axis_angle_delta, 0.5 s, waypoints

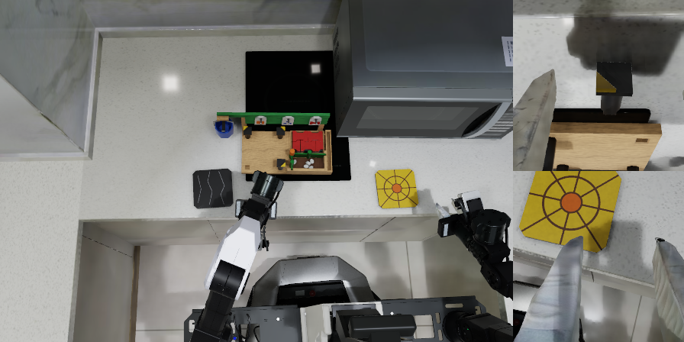R 302 -266 165, 76 16 -63, 20 -98 0, 40. L 336 215 39, 27 -1 -96, 8 100 1, 68. Camera 59 219 1336, 28 -1 -96, -3 -100 0

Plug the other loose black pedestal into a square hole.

right position: 0.0 0.0 0.0; gripper: 4.1
left position: 0.3 -0.1 0.2; rotation: -0.65 -0.74 -0.17 1.1; gripper: 6.9
